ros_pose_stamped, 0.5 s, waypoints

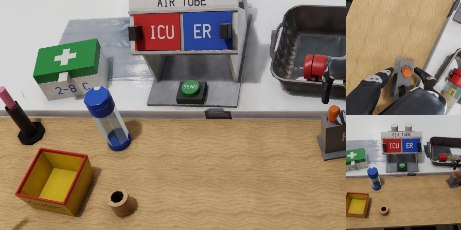R 498 -207 85, -11 31 -95, 89 44 4, 34, tips 8 90 166, 8 144 176, -5 102 119, -25 104 120, -43 106 119. L 254 253 91, 55 -84 2, 84 55 1, 95, tips -18 68 167, -20 175 170, -2 100 118, 18 103 120, 36 106 119. Camera 18 -210 693, 58 31 -76, 22 -95 -22
right_pose: {position: {x: 0.4984, y: -0.2075, z: 0.0846}, orientation: {x: -0.517, y: -0.840, z: -0.103, w: 0.128}}
right_gripper: {position: 0.0336}
right_thumb: {thumb_x: 0.0081, thumb_y: 0.0898, thumb_z: 0.1665}
right_index: {index_x: 0.0075, index_y: 0.1440, index_z: 0.1765}
right_middle: {middle_x: -0.0055, middle_y: 0.1017, middle_z: 0.1188}
right_ring: {ring_x: -0.0248, ring_y: 0.1043, ring_z: 0.1202}
right_little: {little_x: -0.0435, little_y: 0.1064, little_z: 0.1190}
left_pose: {position: {x: 0.2543, y: 0.2528, z: 0.0915}, orientation: {x: 0.338, y: 0.614, z: -0.336, w: 0.630}}
left_gripper: {position: 0.0950}
left_thumb: {thumb_x: -0.0180, thumb_y: 0.0677, thumb_z: 0.1668}
left_index: {index_x: -0.0195, index_y: 0.1750, index_z: 0.1703}
left_middle: {middle_x: -0.0016, middle_y: 0.0998, middle_z: 0.1180}
left_ring: {ring_x: 0.0175, ring_y: 0.1033, ring_z: 0.1202}
left_little: {little_x: 0.0361, little_y: 0.1059, little_z: 0.1193}

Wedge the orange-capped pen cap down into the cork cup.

right_pose: {position: {x: 0.5113, y: -0.2166, z: 0.0930}, orientation: {x: -0.517, y: -0.846, z: -0.076, w: 0.108}}
right_gripper: {position: 0.0323}
left_pose: {position: {x: 0.2529, y: 0.2516, z: 0.0869}, orientation: {x: 0.334, y: 0.620, z: -0.337, w: 0.625}}
